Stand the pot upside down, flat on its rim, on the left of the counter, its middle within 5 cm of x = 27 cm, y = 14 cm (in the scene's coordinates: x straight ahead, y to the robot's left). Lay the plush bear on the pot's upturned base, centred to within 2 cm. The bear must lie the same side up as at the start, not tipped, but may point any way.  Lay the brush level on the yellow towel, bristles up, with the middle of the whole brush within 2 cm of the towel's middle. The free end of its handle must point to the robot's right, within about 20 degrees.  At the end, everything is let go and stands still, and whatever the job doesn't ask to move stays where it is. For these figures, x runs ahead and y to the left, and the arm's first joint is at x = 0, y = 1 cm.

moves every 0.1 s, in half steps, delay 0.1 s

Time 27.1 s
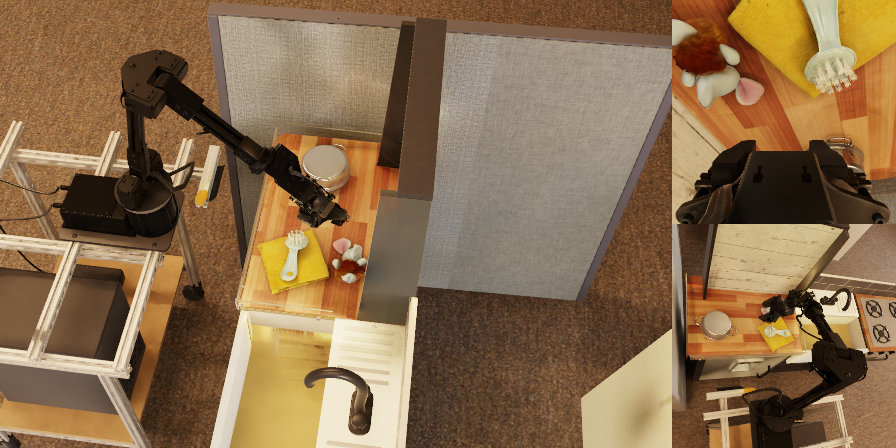C555 R487785457524590536586497449042

R532504467467494516500
R527506473473494515500
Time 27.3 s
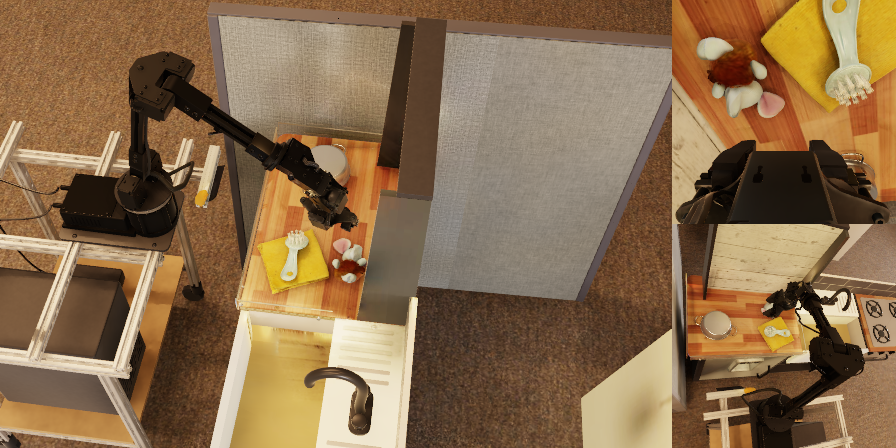C555 R490785453518595524587496451042

R523506480479494513500
R517502493488496508500
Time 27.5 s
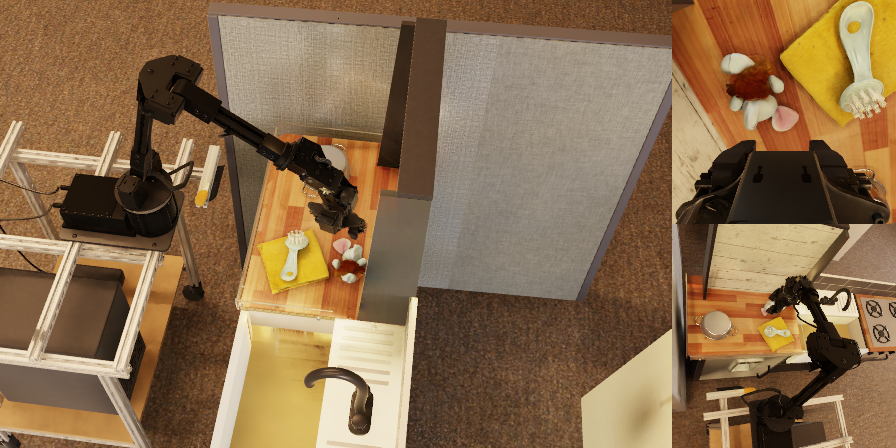C555 R493786449513598516588496452042

R511502495490498507500
R512500490488498508500
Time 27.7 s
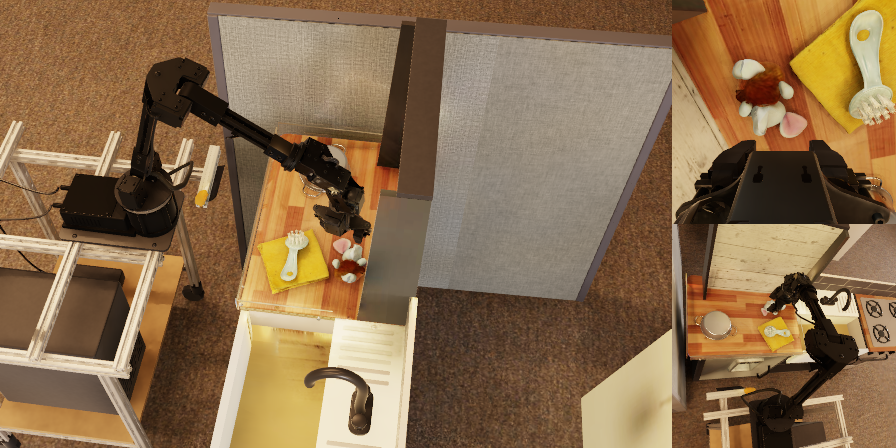C555 R494786448511599512588496453042

R512500492489496505500
R513502494489496505500
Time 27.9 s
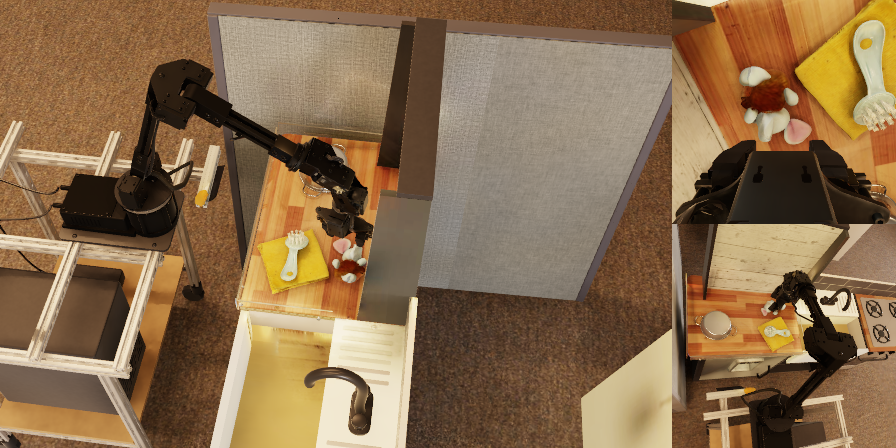C555 R495787447509599508588496453042

R510500493489498505500
R513500494489498505500
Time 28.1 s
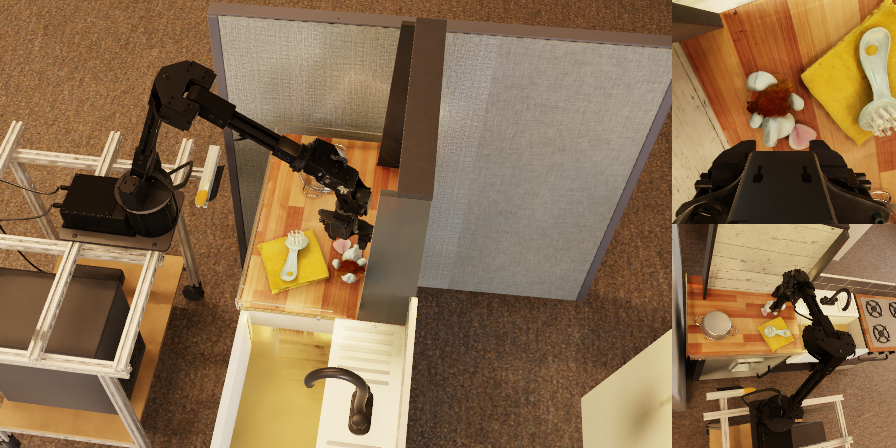C555 R496787445507600505589496454042

R510500493490498507500
R508498500493498504500
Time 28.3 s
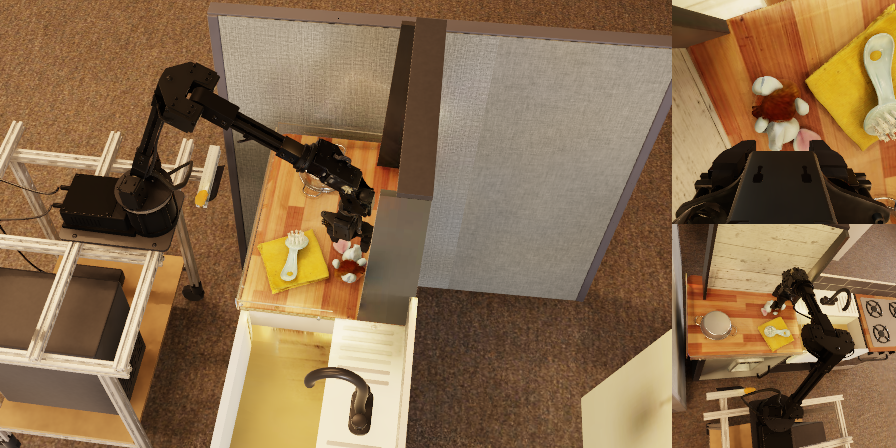C555 R497788444506600502589496454042

R503498503
R504494505
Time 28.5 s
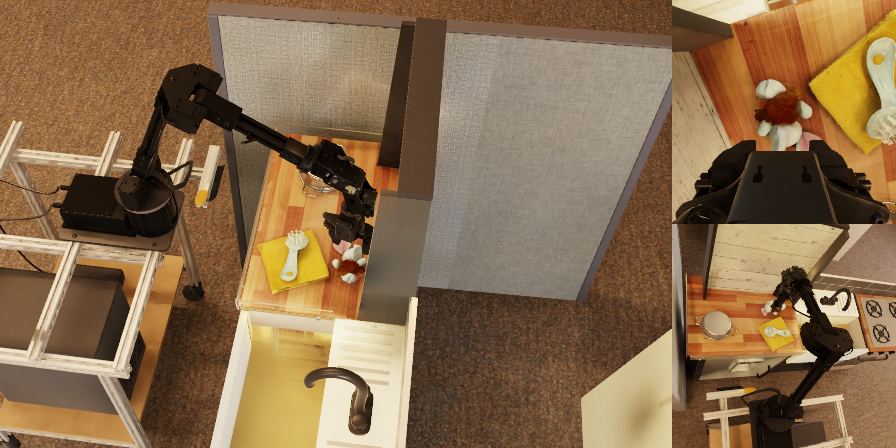C555 R497788444505600501589496454042

R503496503
R503496503
R503494503
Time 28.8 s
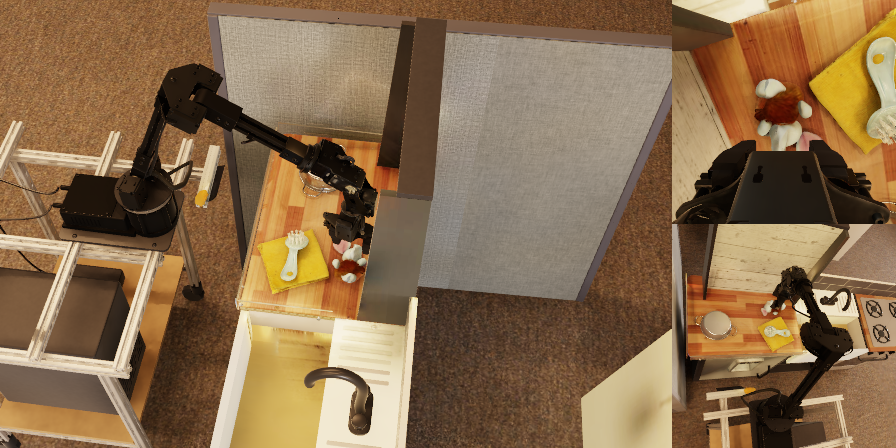C555 R497788444504600500589496454042

R504496505
hold
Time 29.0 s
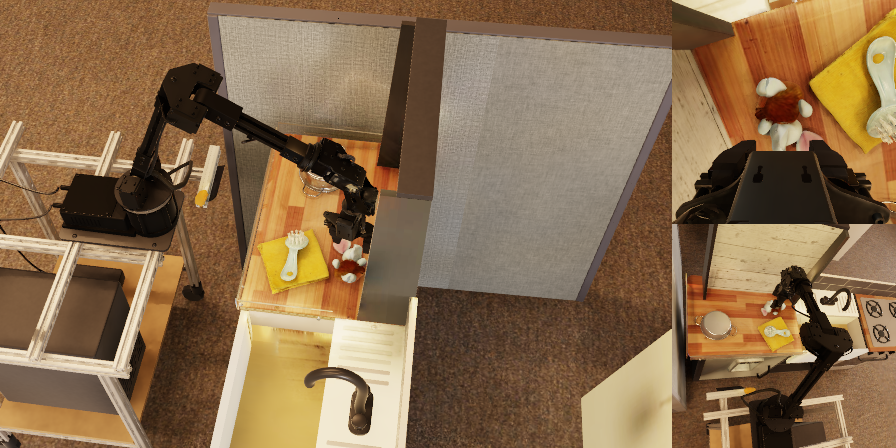C555 R497788444504600500589496454042

hold
hold
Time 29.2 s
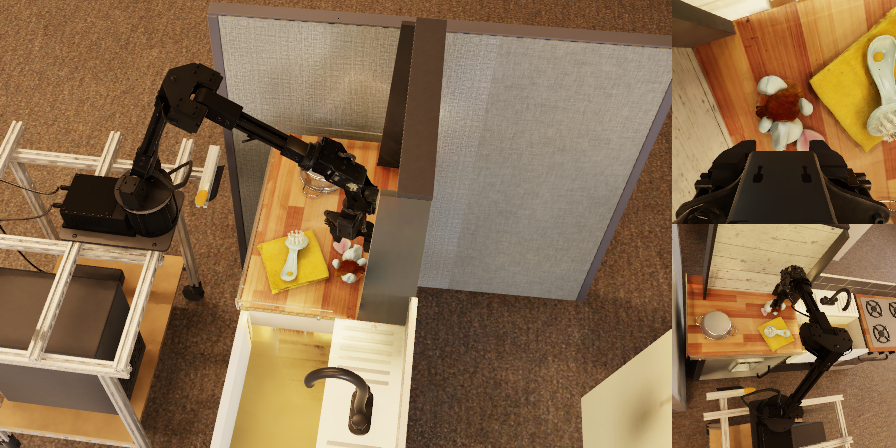C555 R497787444504600500589496455042

hold
R501516502
R501534502
R501540502
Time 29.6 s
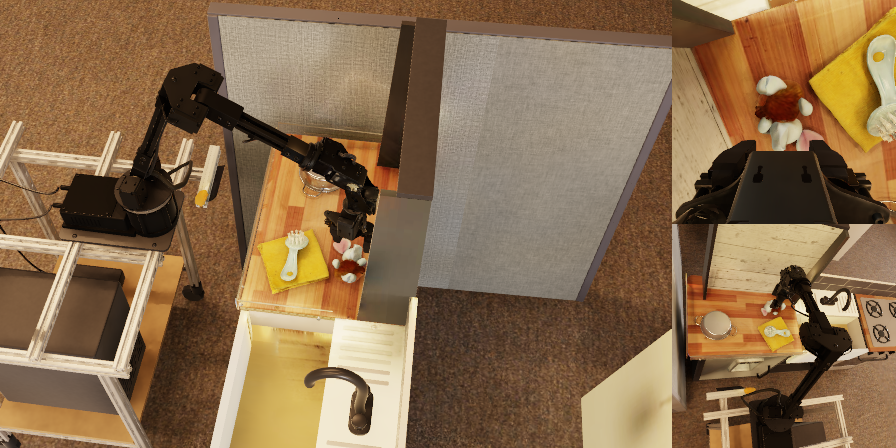C555 R498788445504600500589496455042

R501536502
R498532501
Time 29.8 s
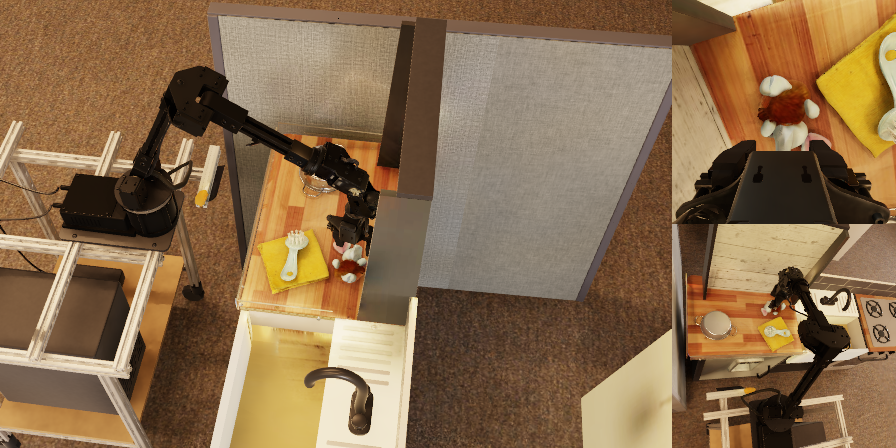C555 R499791444505600499589495455042

R496530501
R496522501500500500460
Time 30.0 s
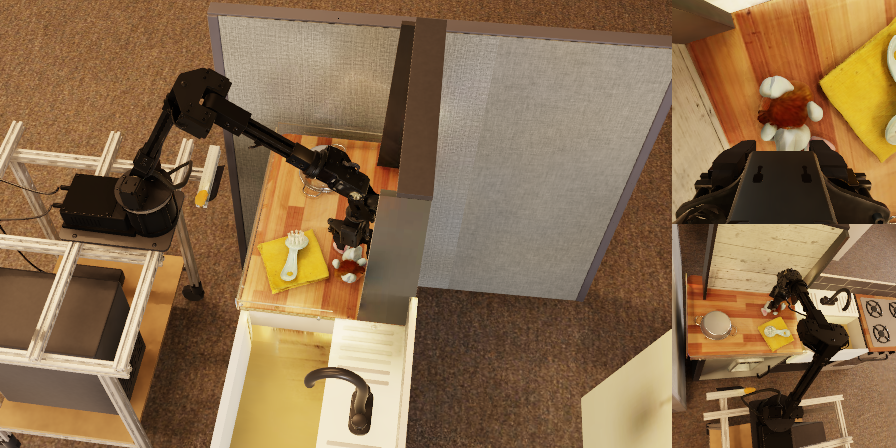C555 R499794445505600499589495455042

R496512501501500502460
R498506501500500500472
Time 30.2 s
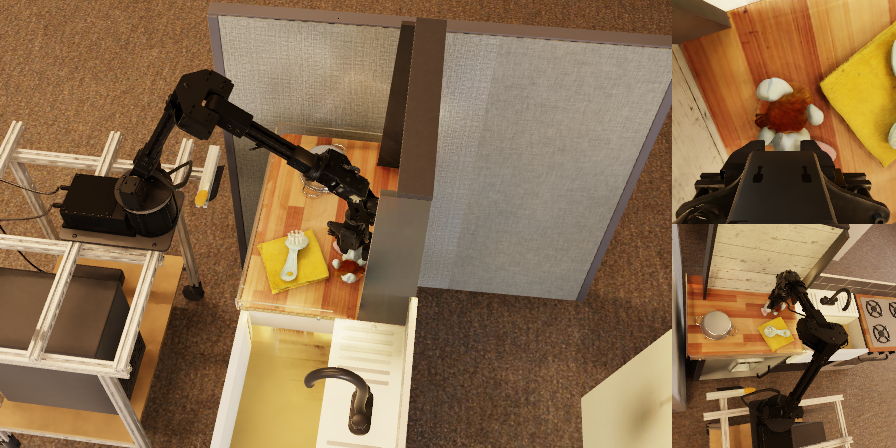C555 R499795445504600500589496455012

R498504501500500500488
R498504501500500500488
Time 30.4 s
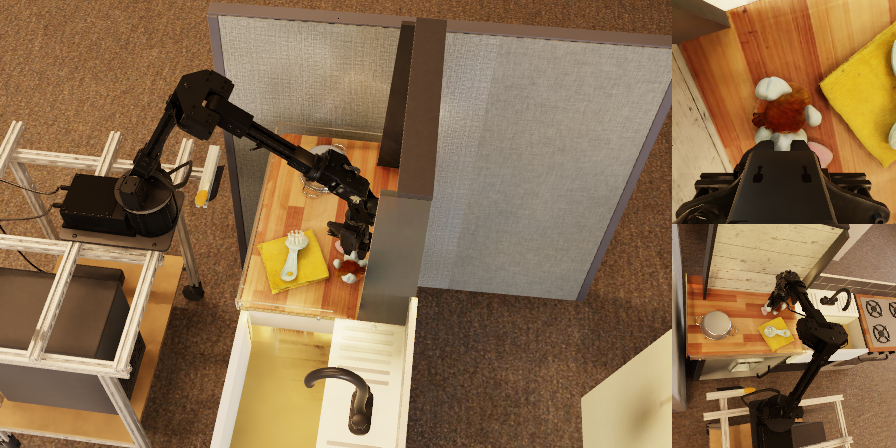C555 R499795445504600500589496455012

R498504501499500498488
R498484499
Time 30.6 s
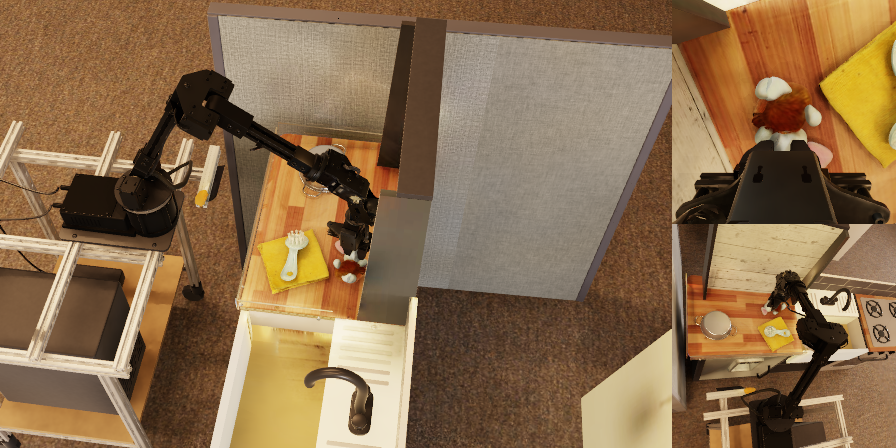C555 R499796445504600500589496455012

R498464501
R500452500
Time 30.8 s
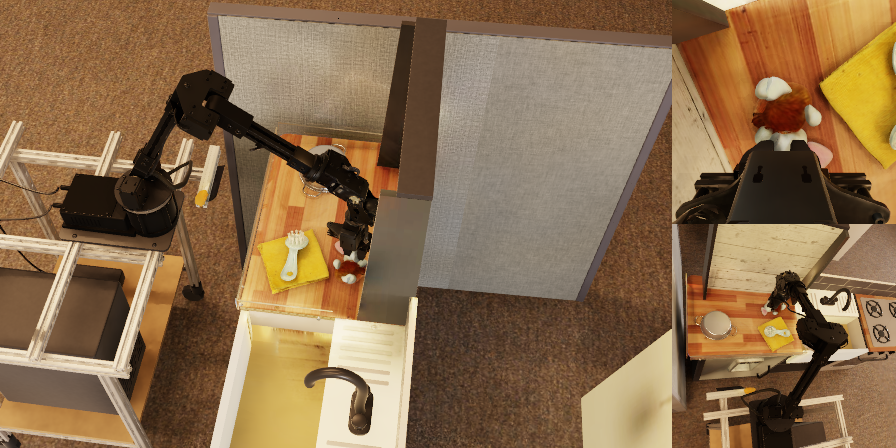C555 R498795445504600500589496455012

R502442499
R504458499
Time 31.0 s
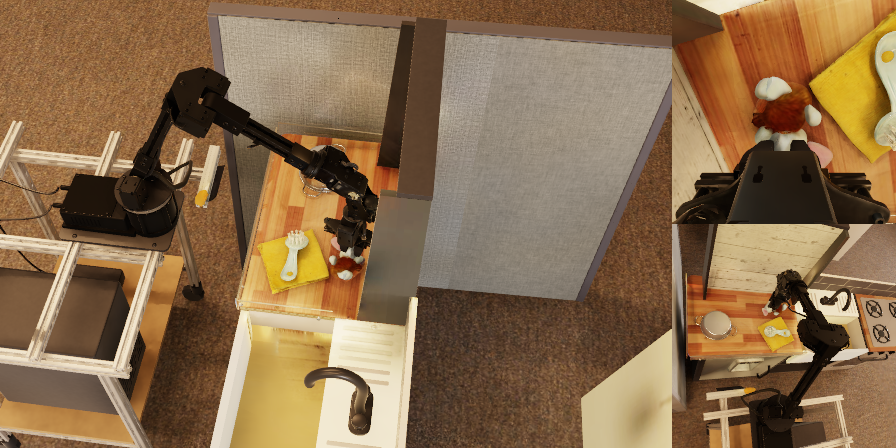C555 R497792445502600500589499455012

R506476498
R504488499
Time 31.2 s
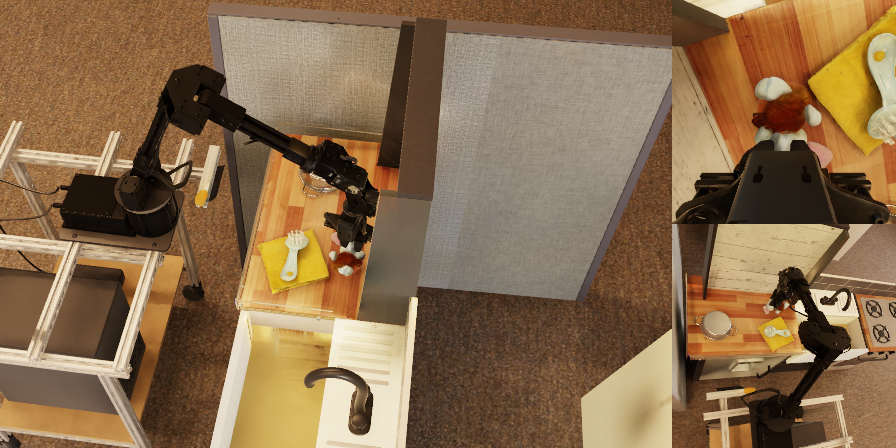C555 R497790445502600500589498455012

R502490499
R502488501
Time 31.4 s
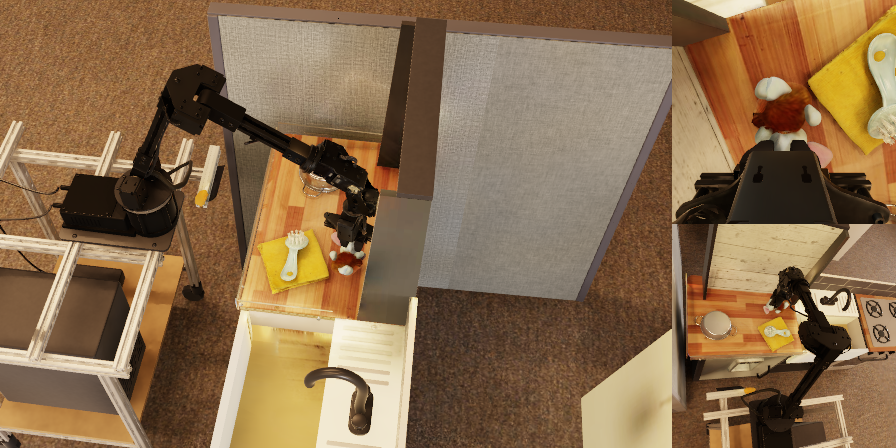C555 R497789445502600500589498455012

R502492499
R502494499
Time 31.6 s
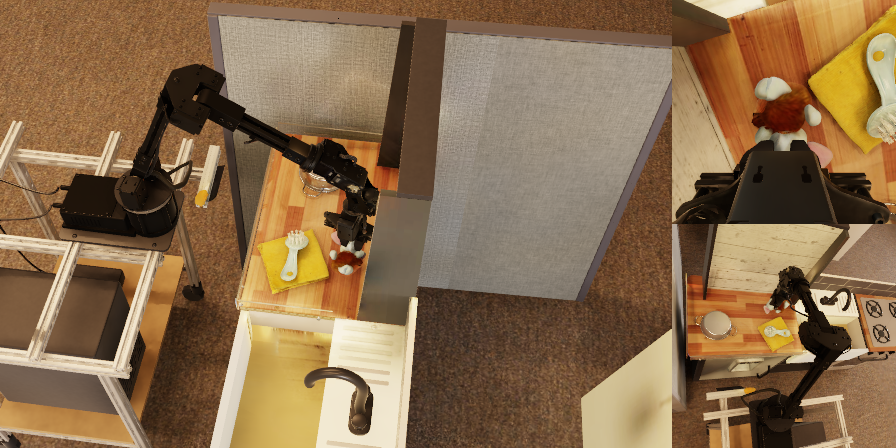C555 R497789445503600500589497455012

hold
hold
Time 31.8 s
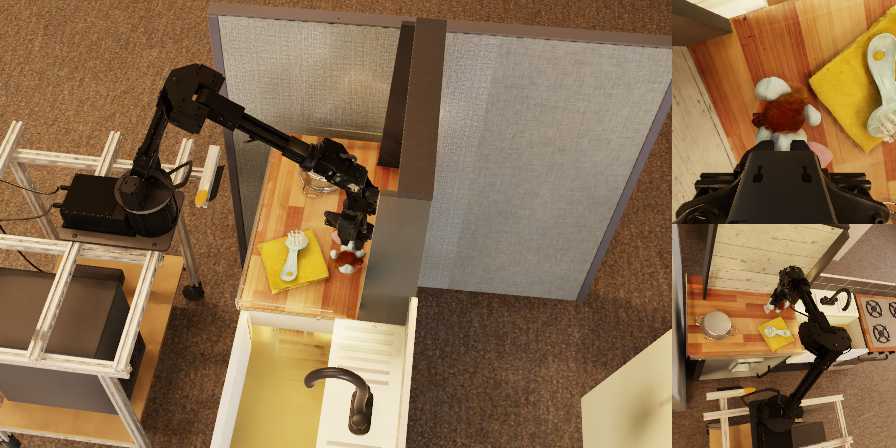C555 R497788445503600500589497455012

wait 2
R496494528
R488490558
R484490578
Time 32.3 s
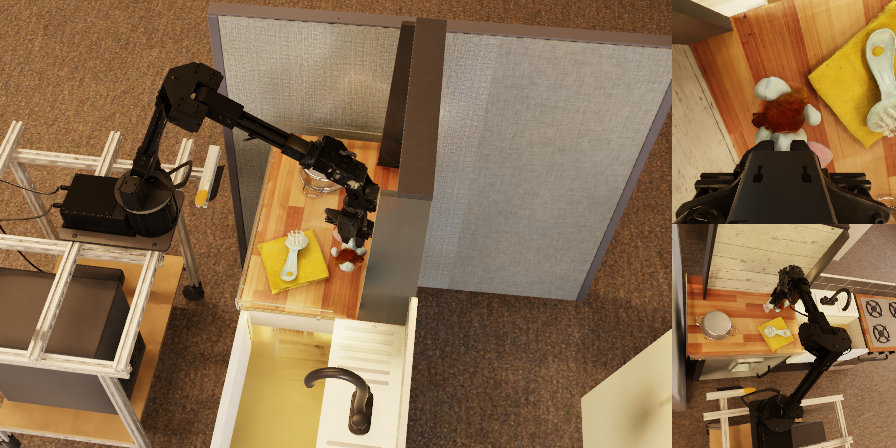C555 R498787447505600499588496454012

R487498559
R488498556
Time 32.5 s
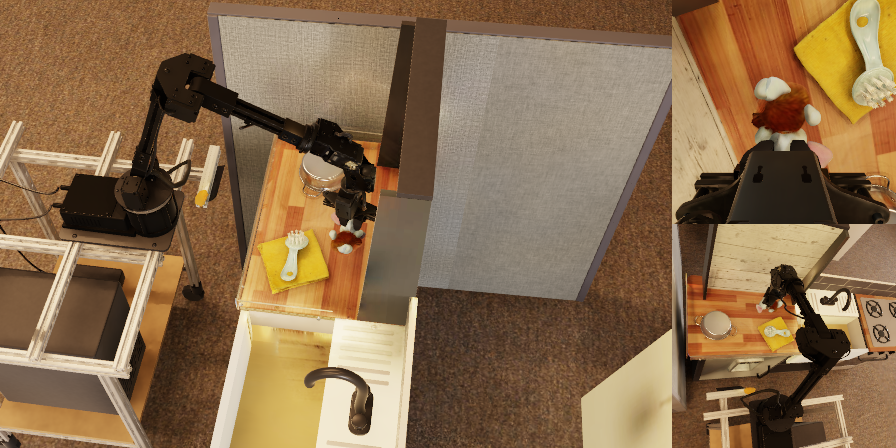C555 R496785454504600499589496455012

R486496563
R482494577
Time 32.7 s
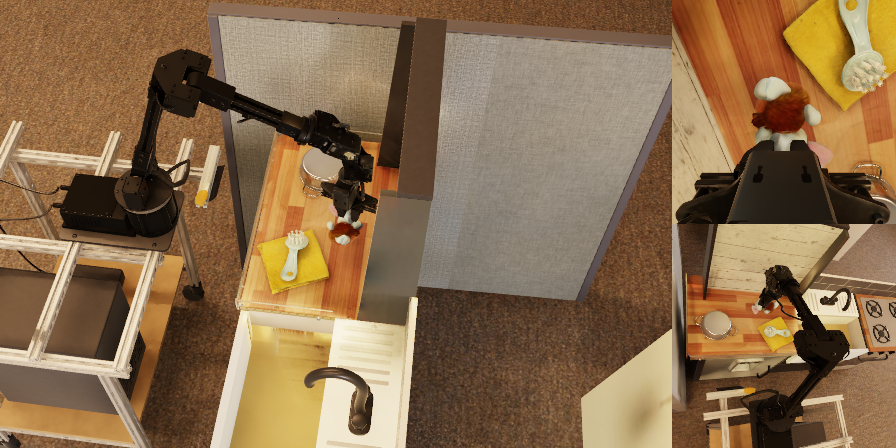C555 R495785460504600499588496454012

R486496557
R487498554
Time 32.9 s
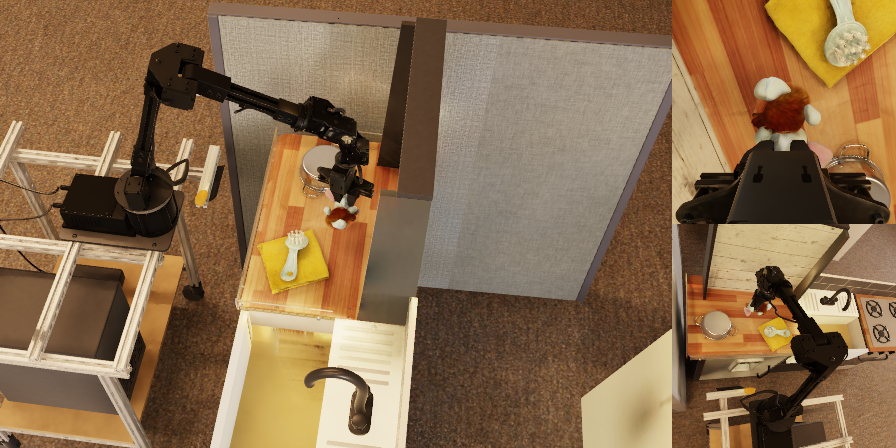C555 R494784466504600499589496455012

R484500564
R480498577
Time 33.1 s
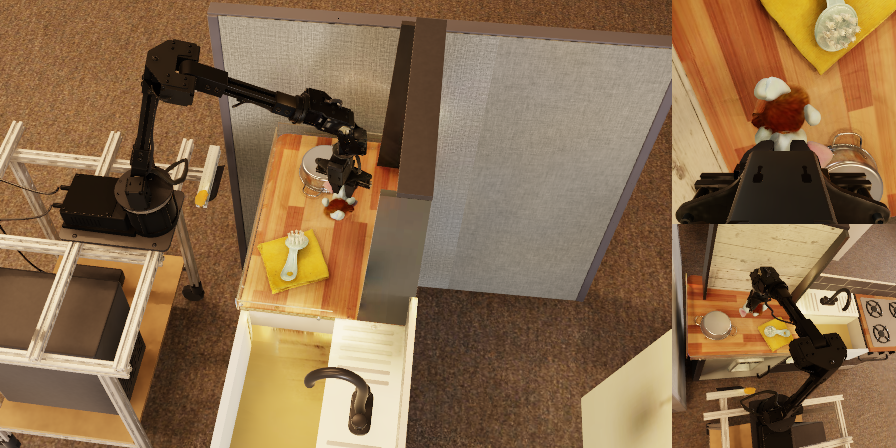C555 R493783470505600499589495454012

R484500557
R485500555
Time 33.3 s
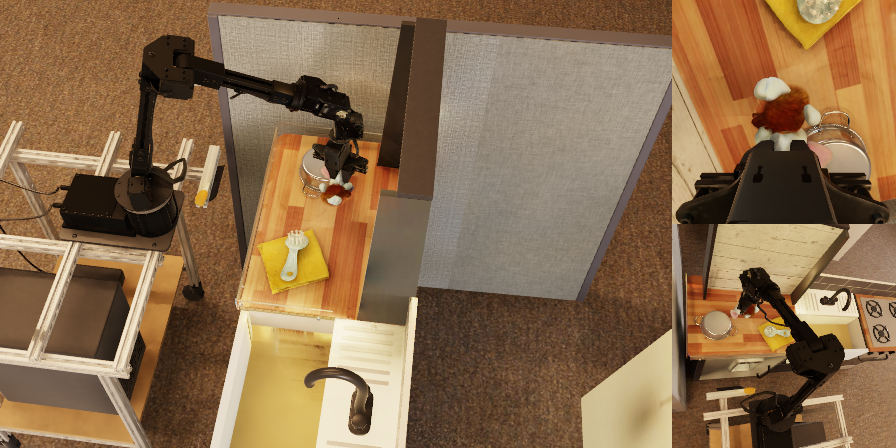C555 R492783477505600499589495455012

R484500564
R480500571
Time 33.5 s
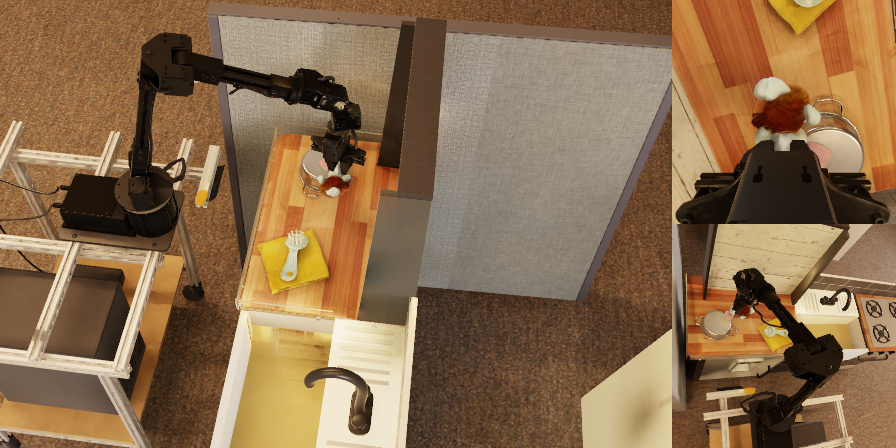C555 R491782482505600499589495454012

R482500558
R486510542
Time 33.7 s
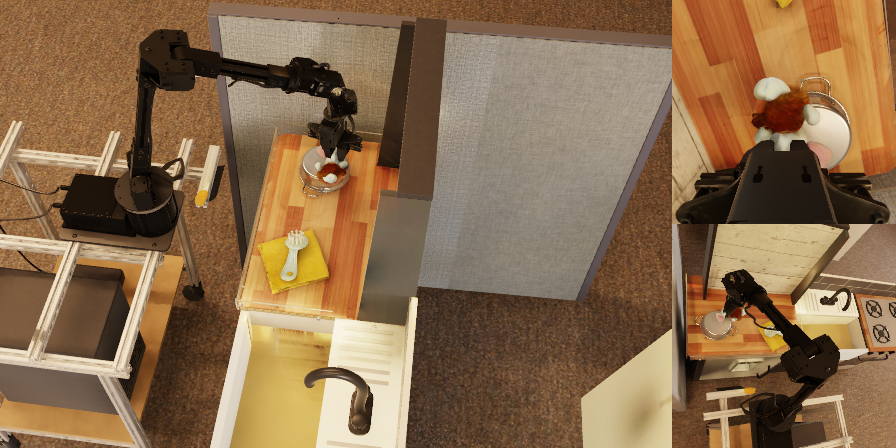C555 R490782488506600499589495455012

R489516533
R490518530
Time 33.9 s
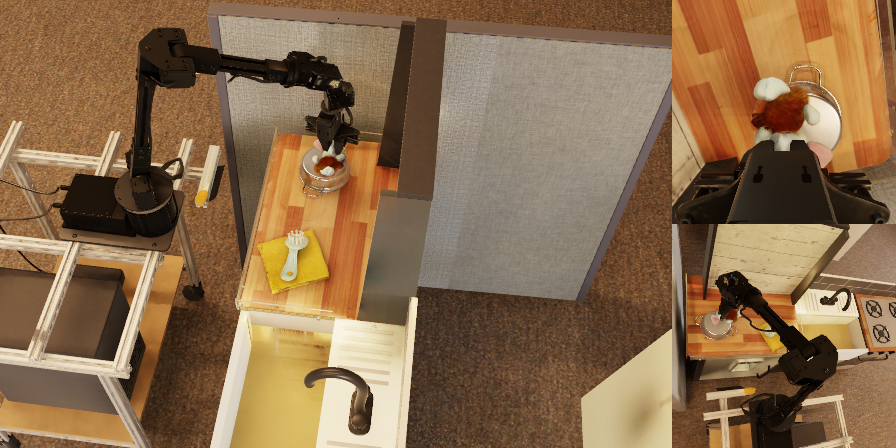C555 R489782492505600499589495455012

R491520526
R494518523
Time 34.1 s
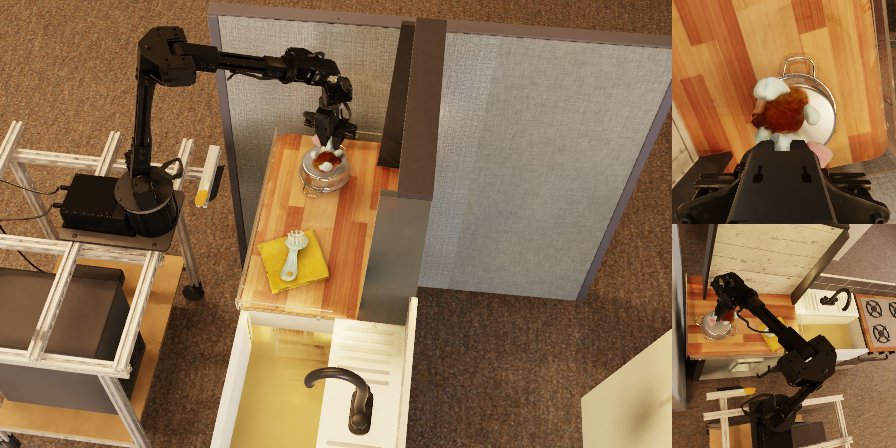C555 R488782494506600499589495455012

R494518514
R496522507
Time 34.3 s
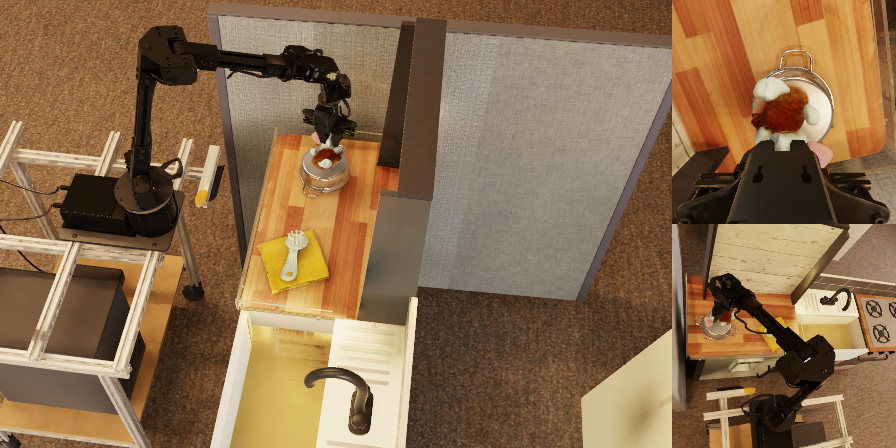C555 R488782496506600499589494455012

R497526503
R496530501
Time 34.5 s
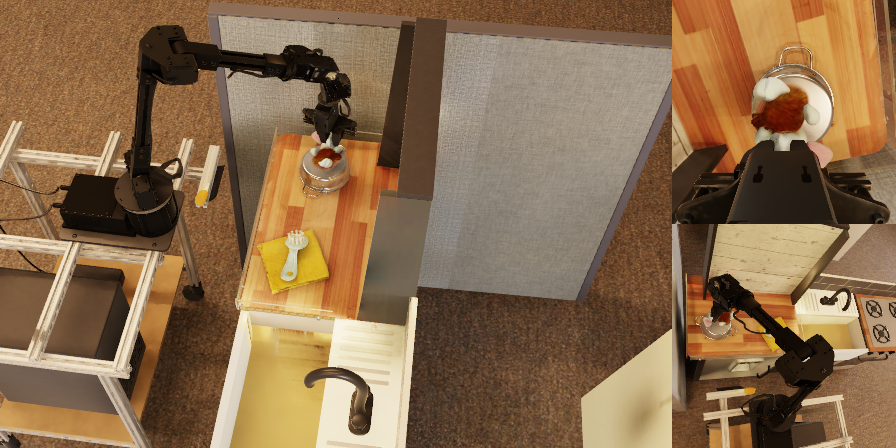C555 R488783497507600500589494456012

R494528500
R496524501
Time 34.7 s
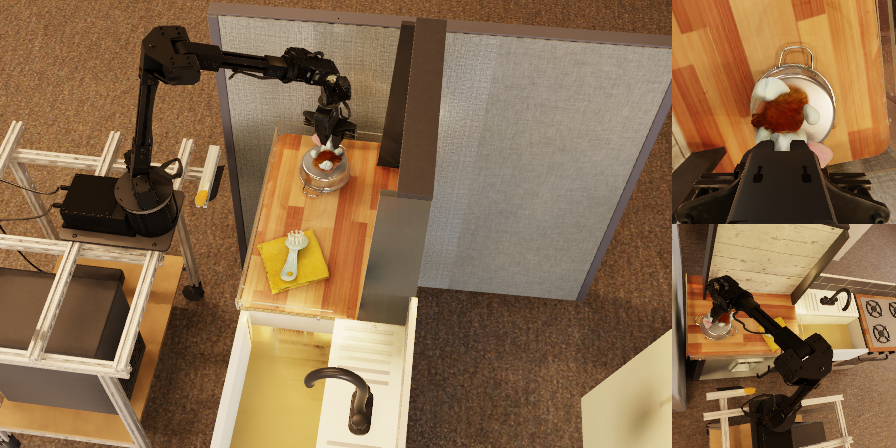C555 R488785497506600500589494456012

R496520501501502504520
R496516501501502504520
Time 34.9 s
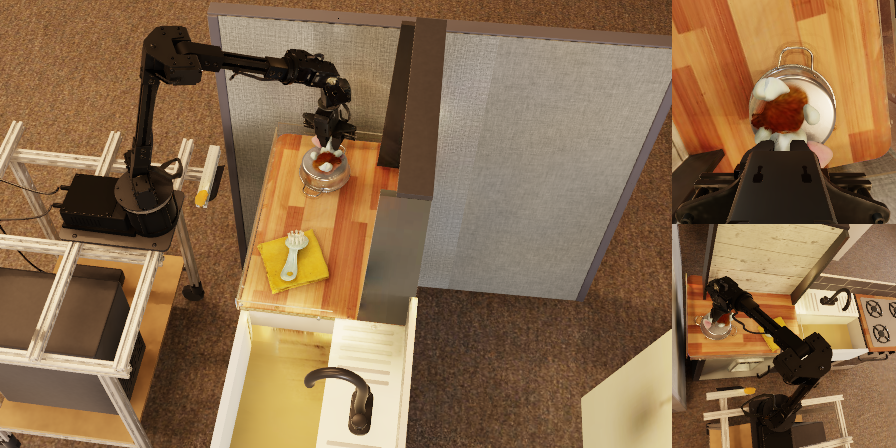C555 R488786497506600500589494456013

R496512501501500502516
R496512501
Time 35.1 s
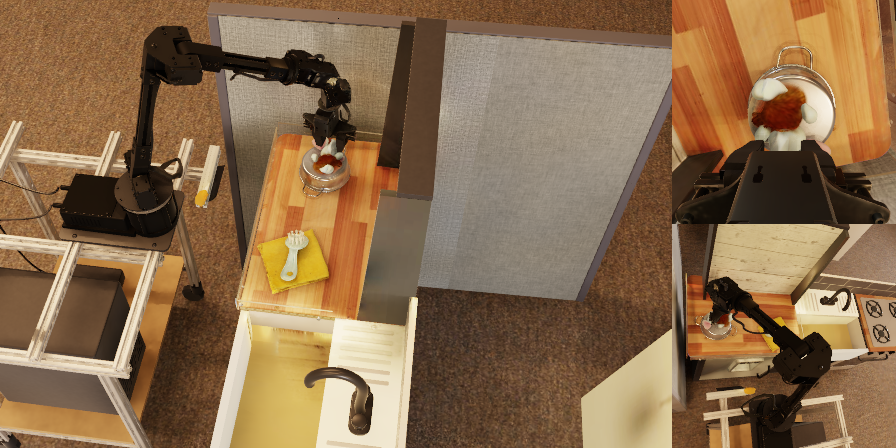C555 R488786497506600500589495455029

R496512501
R496512501
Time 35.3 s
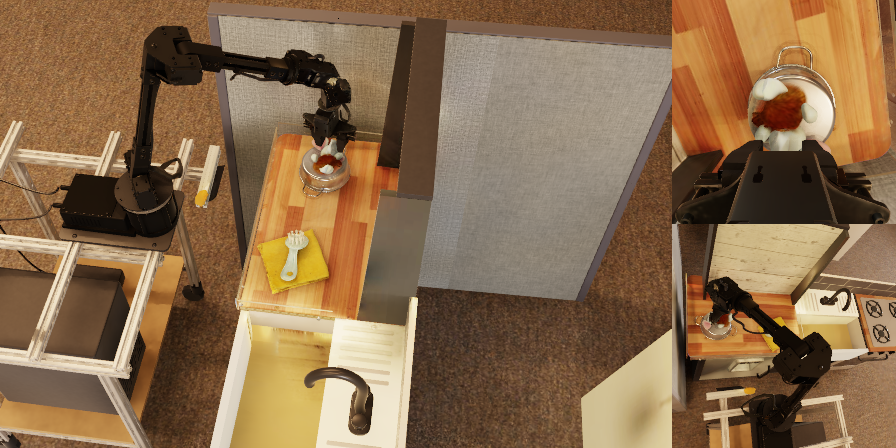C555 R488786497506600500589495455031

R496510501
R498506501
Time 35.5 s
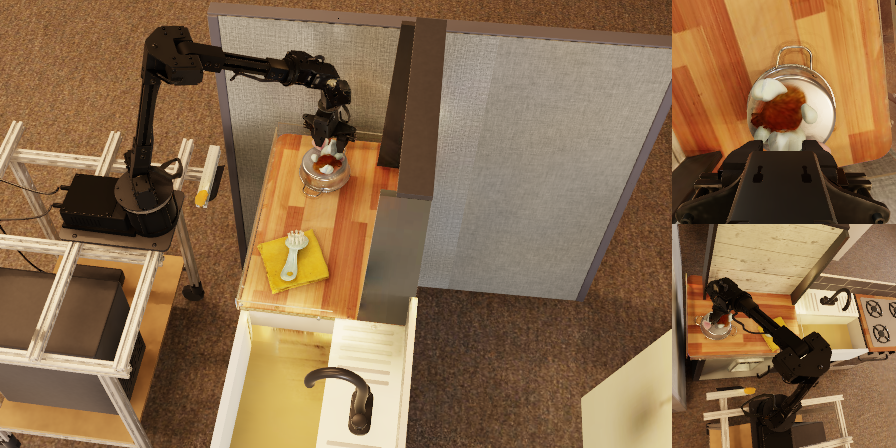C555 R488787497506600500589495455031

hold
hold
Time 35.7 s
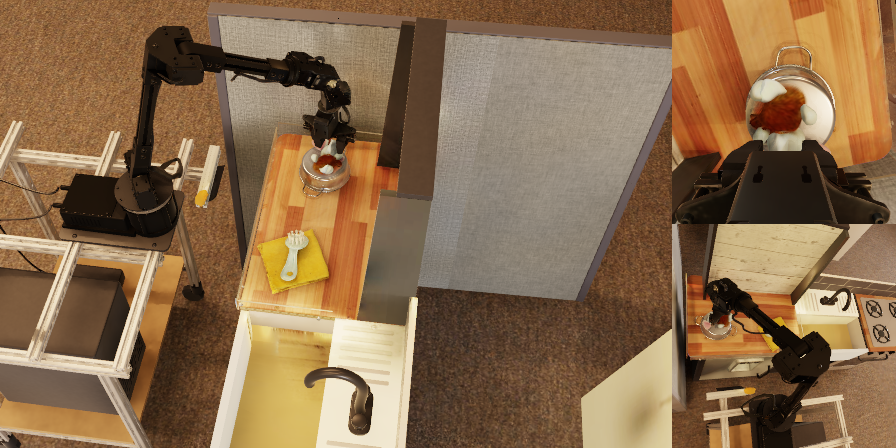C555 R488787497505600500589495455031

hold
R500470500
R500438500
R495420491501500502525
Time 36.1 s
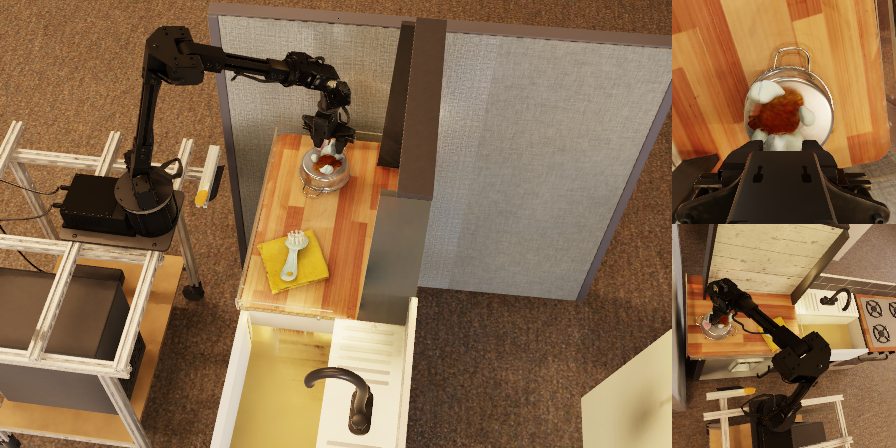C555 R486786496503600499589497455031

R497406484501500496525
R490408467501502496514
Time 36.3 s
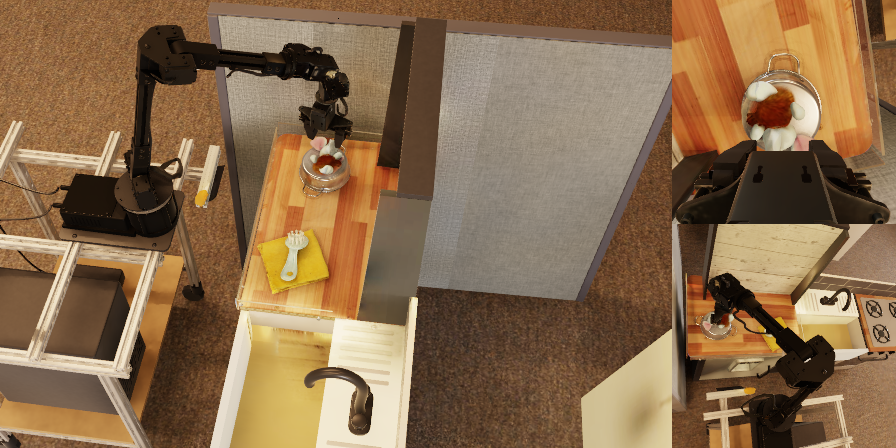C555 R485780496501600499589499455047

R486412454
R493444462
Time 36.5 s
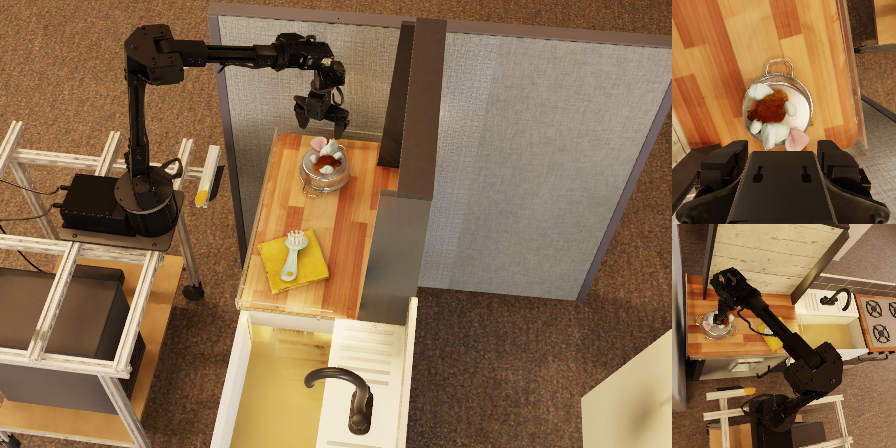C555 R483772494501600499590499456055

R502470479502502493500
R501488491
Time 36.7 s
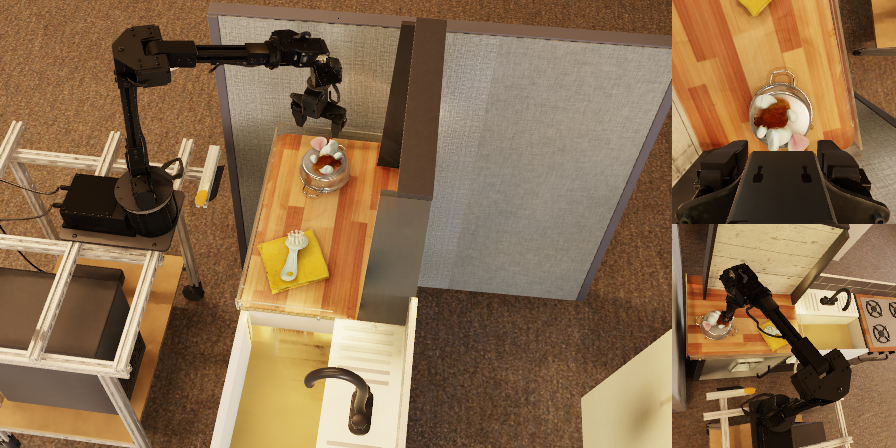C555 R483768491502600499589498455055

R502488493
R502488493
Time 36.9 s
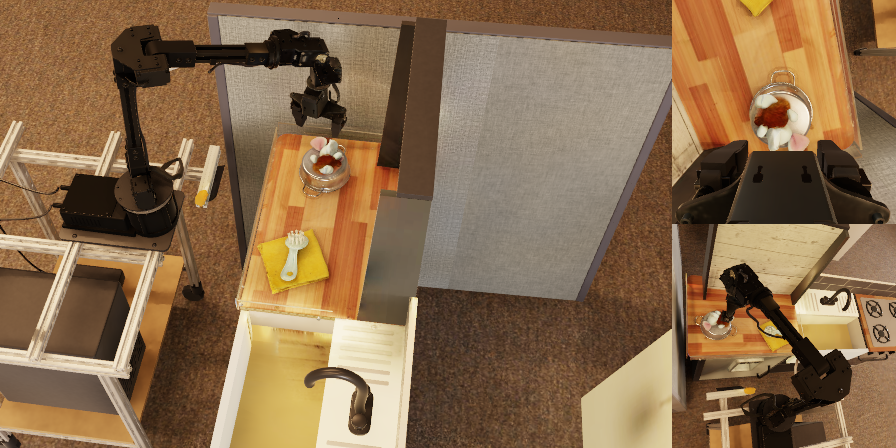C555 R483768491502600499589497455055

R502490493
R501492496
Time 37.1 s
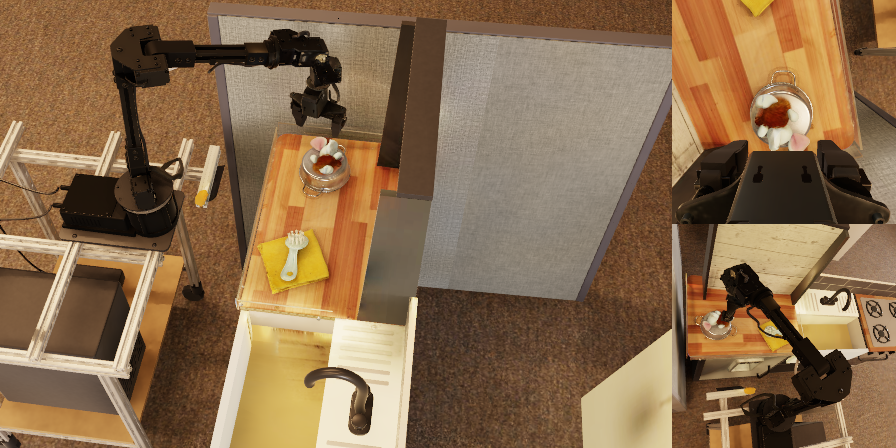C555 R483767491503600499589497455055

R501496496
R499496498
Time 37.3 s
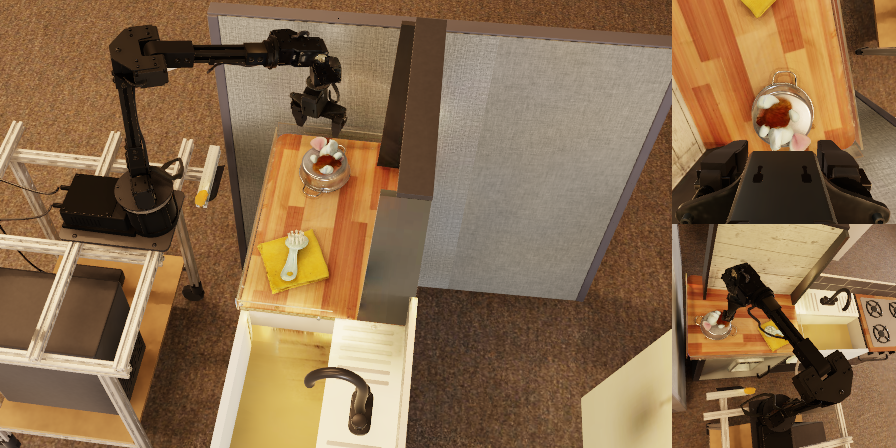C555 R483767491503600500589497455055

hold
hold
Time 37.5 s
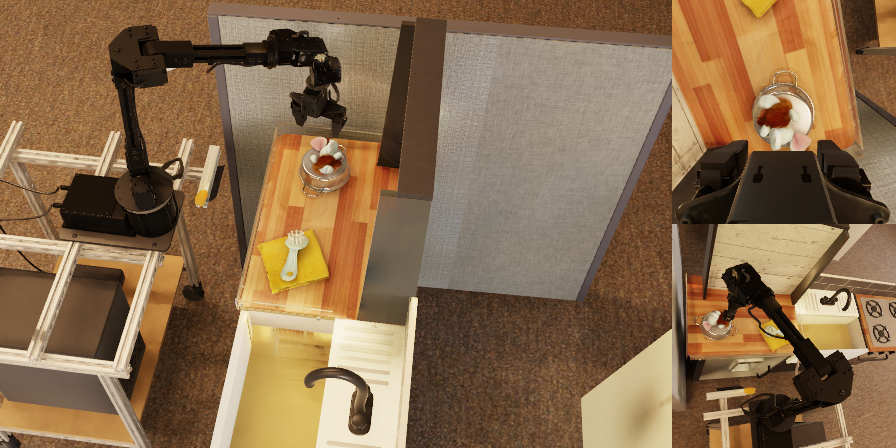C555 R483767491504600500589496455055

hold
hold
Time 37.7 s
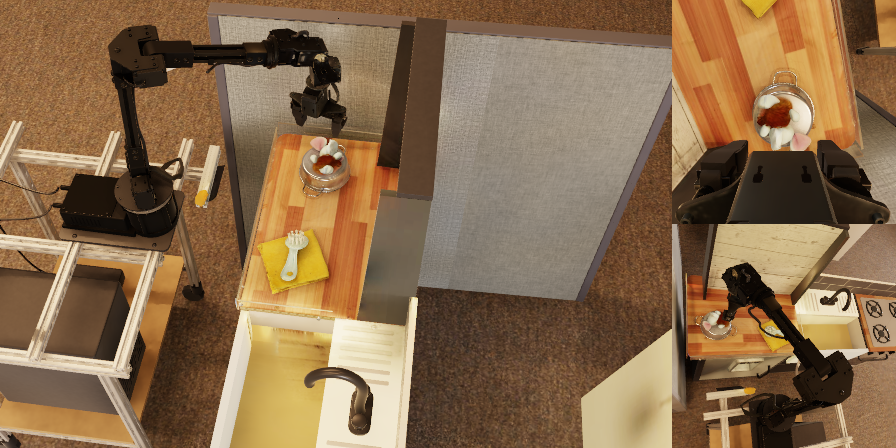C555 R483767491504600500589496455055

hold
hold
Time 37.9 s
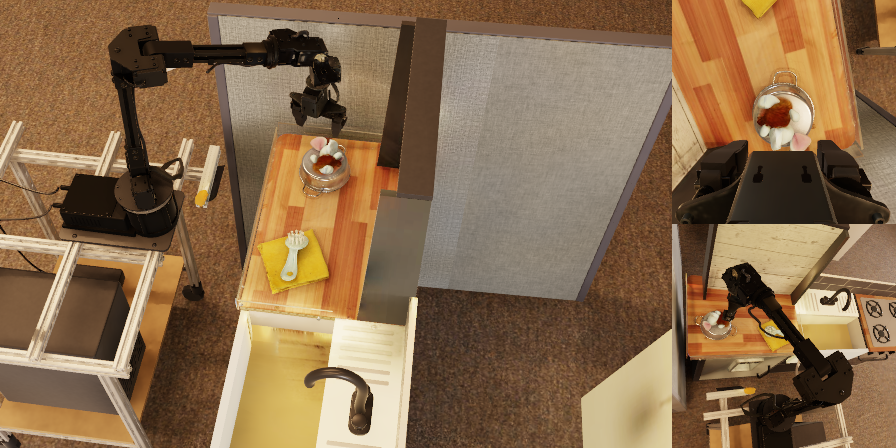C555 R483767491504600500589496455055

hold
hold
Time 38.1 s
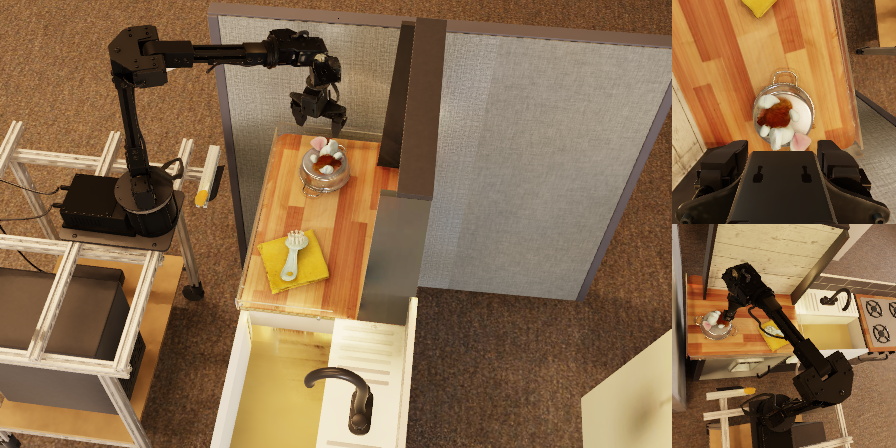C555 R483767491504600500589496455055

hold
hold
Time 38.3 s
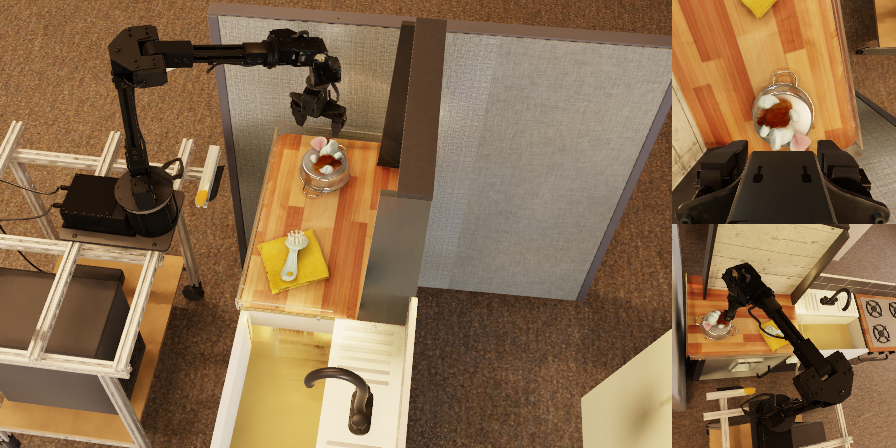C555 R483767491504600500589497455055

hold
hold
